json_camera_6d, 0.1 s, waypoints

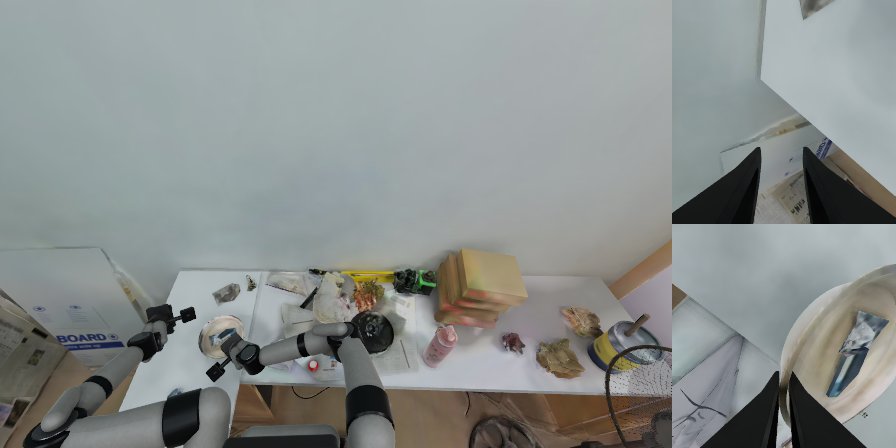R -361 454 1044, -40 38 84, -67 -74 2, 7. L -608 317 1054, -25 -8 96, 16 98 12, 32. Camera 1204, 3 -69 -72
{"right": {"position": [-0.361, 0.454, 1.044], "rotation": [-0.628, 0.555, -0.545, -0.670, -0.742, 0.017], "gripper": 0.007}, "left": {"position": [-0.608, 0.317, 1.054], "rotation": [0.954, -0.184, 0.238, 0.159, 0.980, 0.120], "gripper": 0.032}}

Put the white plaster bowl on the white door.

{"right": {"position": [-0.414, 0.473, 1.058], "rotation": [-0.557, 0.586, -0.588, -0.715, -0.699, -0.020], "gripper": 0.000}, "left": {"position": [-0.605, 0.314, 1.055], "rotation": [0.957, -0.185, 0.222, 0.159, 0.978, 0.132], "gripper": 0.034}}
